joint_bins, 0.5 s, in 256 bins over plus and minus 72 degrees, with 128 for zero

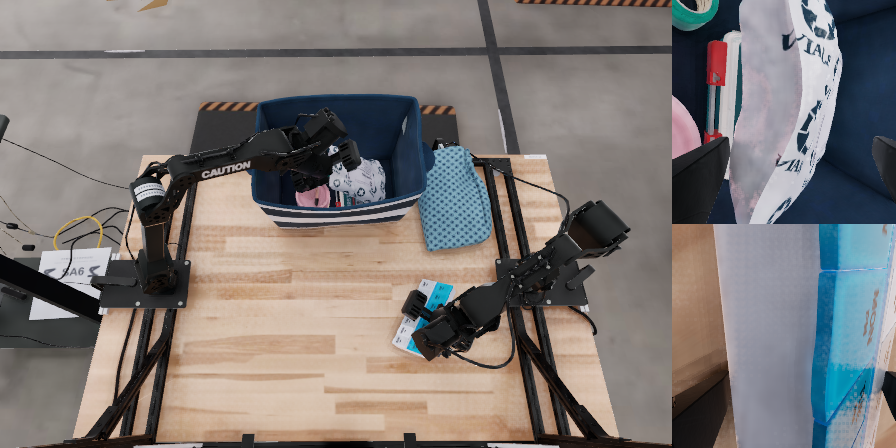R joints 32 91 45 -33 16 -31, -102 -199 27, 14 28 -95, 47 83 31, 79. L joints 27 111 96 -38 -1 -74, 233 6 173, 29 -52 -80, 10 -82 56, 74. Camera -303 13 1024, 42 0 -91, 0 -100 -1

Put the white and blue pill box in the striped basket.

128 127 129 128 129 128 201 128 128 128 128 128 128 238
